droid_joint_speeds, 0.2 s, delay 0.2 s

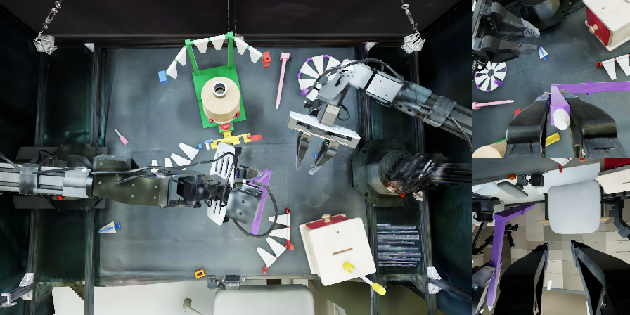R joints -39 -6 26 55 95 62, 9 -164 248, -81 28 -51, -31 -95 -1, 24. L joints -5 1 6 14 34 6, -13 -51 278, 6 -77 -64, -93 19 -31, 9. Camera -20 6 857, 9 -2 -100, -1 -100 2

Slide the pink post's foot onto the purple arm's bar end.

[0.03, -0.05, 0.00, -0.08, -0.04, -0.08, 0.62, 0.01, -0.07, 0.06, 0.02, 0.13, -0.15, 1.00]
